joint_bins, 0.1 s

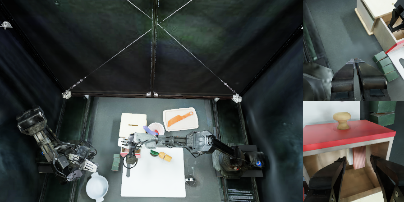R joints -6 42 -33 1 64 -93, 62 132 71, 2 27 -96, 4 96 27, 41. L joints -56 -29 54 40 95 -131, 4 306 161, 70 -29 -66, -39 -92 0, 0. Camera -208 9 1232, 44 -1 -90, 2 -100 1

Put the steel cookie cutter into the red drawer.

128 118 139 131 125 137 148 128 128 128 128 128 128 0
